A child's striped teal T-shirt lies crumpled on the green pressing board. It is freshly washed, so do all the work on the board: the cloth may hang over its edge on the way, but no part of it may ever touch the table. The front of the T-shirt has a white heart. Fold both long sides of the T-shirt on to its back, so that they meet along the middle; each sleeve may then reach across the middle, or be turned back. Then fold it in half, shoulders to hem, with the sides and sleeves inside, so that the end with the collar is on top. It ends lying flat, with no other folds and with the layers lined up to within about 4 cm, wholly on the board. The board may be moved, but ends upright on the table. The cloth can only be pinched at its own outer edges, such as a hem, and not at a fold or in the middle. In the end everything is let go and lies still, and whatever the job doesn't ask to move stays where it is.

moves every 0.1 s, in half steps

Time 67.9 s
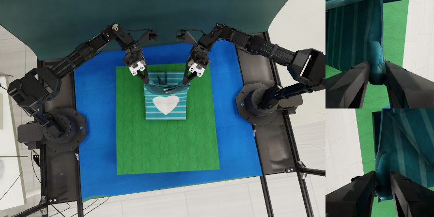C578 R519693316449558436510577562012 L487695317549557434513420441012

R493544537476500499490 L504536545482500498490
R494548531480498499490 L503540539486502496490
R494558529482496501490 L503552537488504496490
R495566536482496501490 L504560541488504496490
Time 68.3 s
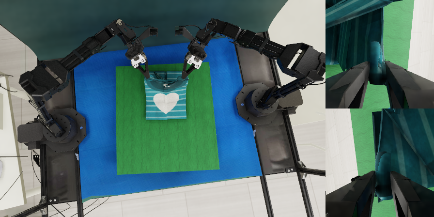C578 R519701323450554432509581558012 L487703325549552430511417446012

R494552527484498500490 L503546533488502496490
R494548517486500500490 L503544523492502497490
R493544509488498502490 L505544511494504497490
R493542507488498502490 L507540507496506497490
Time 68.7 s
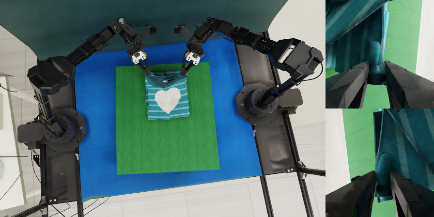C578 R519708328451552430508583556012 L487711330548550428511415448012

R495538505488498500490 L505532507497504495490
R495534503490500501490 L505524507497502495490
R496528501490500503490 L505518505497502495490
R496524499490500501490 L503514505497502495490
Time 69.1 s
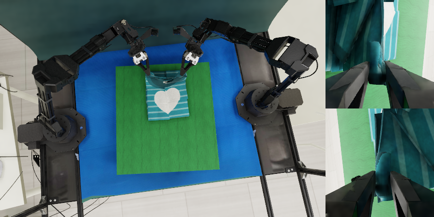C578 R519713330451551429507583555012 L487716331548550427510415448012

R496522499490500501490 L503512505497502495490
R496522499490500501490 L504512503497502495490
R496522501492500503490 L504514503497502495490
R496518499492500503490 L504510501
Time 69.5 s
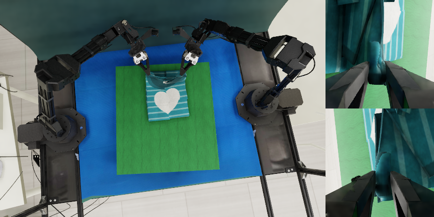C578 R519715331452551429506583555012 L487718333547549427509415448012

R497512495492502501490 L504504499
R497508495490502501490 L504500499
R497508494490502501490 L505498497
R495508493490502501490 L505498497
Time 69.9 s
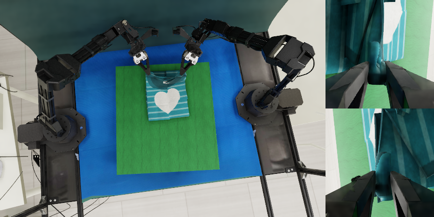C578 R519716332451551429507583555012 L487719333547549427509415448012

R497508494490502501490 L505498495
R497506494494500501490 L505498497
R497502495 L505498495
R499502496 L505498495
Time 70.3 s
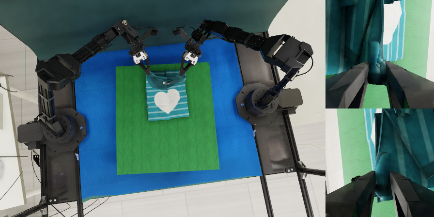C578 R519717331451548427506585552012 L487719333548548427508414449012

R498500498 L503496496
L503498496
hold
hold
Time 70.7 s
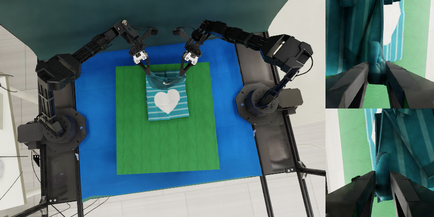C578 R519717331451548427506585552012 L487719333548548427508414449012

R500500500500500500518 L500500498500500500518
R498500500500500500517 L502500498500500500518
R500502500500500500514 L500500498500500500514
hold
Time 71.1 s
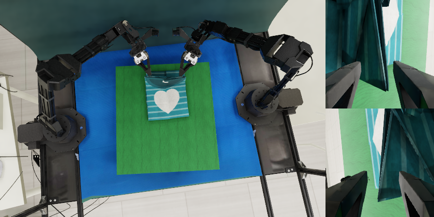C578 R518716331450547427506586551028 L488719333549548427507414449028

L496502501
L496500501
hold
hold
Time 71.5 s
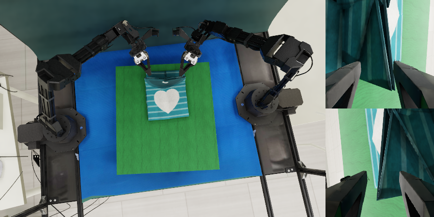C578 R518717331450547427506585552028 L488719333548548427507414449028

hold
R519498511514500498500 L480498511514500500500
R537494523531500498500 L462494523530500500500
R548480531542500502500 L451480534542498500500
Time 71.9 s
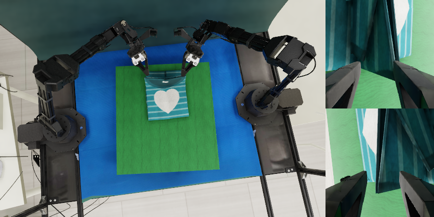C578 R521717332452555432506580560028 L484719334547555431507420441028

R551468537546502502500 L448466537547496498500
R548452535546502502500 L453450532547498498500
R546440531546504502500 L456438526544498500500
R543418524544504502500 L459418520542498500500
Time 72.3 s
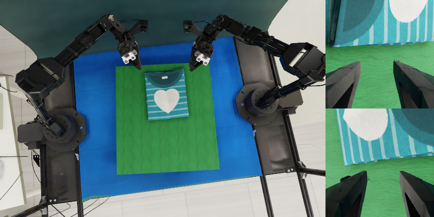C578 R529709336452571448505561579028 L477711339547571448507438422028

R539402524542504502500 L459402518542498500500
R524424519528504502500 L474430513528498500500
R510458514514504502500 L488460510514496498500
R503484510506504501500 L497484508506496499500
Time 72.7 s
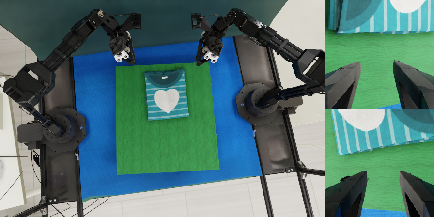C578 R534700338452578459505549587028 L473702340547578458506450414028

R499488510 L499490510
R497486508 L499490508
R497486508 L499490508
R497490506 L499490508
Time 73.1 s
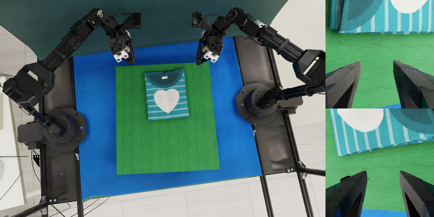C578 R533699338452578460506549587028 L473701340547578459507450413028

R499494504 L499494506
R499496504 L502496502
hold
hold
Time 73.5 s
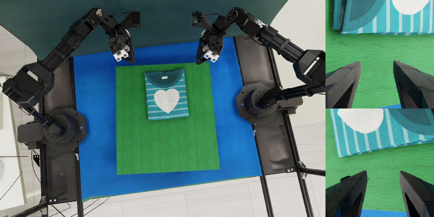C578 R533698339451578460506548587028 L473701341548578460507451413028

hold
hold
hold
hold
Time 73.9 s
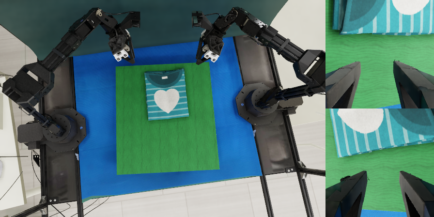C578 R533698339451578460506548587028 L473701341548578460508451413028

hold
hold
hold
hold
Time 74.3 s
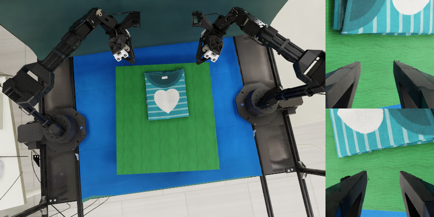C578 R533698339451578461506548587028 L473701341548578460508451413028

hold
hold
hold
hold
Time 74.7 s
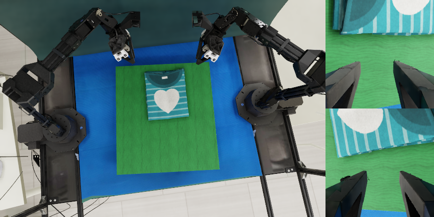C578 R533698339451578461506548587028 L473701341548578460508451413028

done
